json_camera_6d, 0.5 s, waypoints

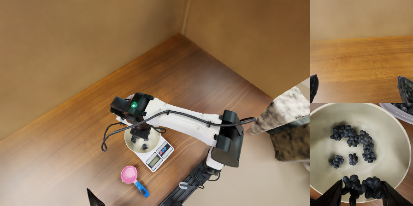R -47 119 629, 0 43 90, 36 -84 40, 41. L -275 344 500, -58 -68 45, 82 -50 29, 96. Camera 766, 0 -43 -90
{"right": {"position": [-0.047, 0.119, 0.629], "rotation": [-0.935, -0.323, 0.149, 0.355, -0.844, 0.401], "gripper": 0.041}, "left": {"position": [-0.275, 0.344, 0.500], "rotation": [-0.024, -0.536, -0.844, 0.817, -0.497, 0.293], "gripper": 0.096}}

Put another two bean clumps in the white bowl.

{"right": {"position": [-0.042, 0.136, 0.668], "rotation": [-0.931, -0.330, 0.155, 0.364, -0.841, 0.400], "gripper": 0.039}, "left": {"position": [-0.275, 0.344, 0.500], "rotation": [-0.023, -0.537, -0.844, 0.817, -0.497, 0.293], "gripper": 0.096}}
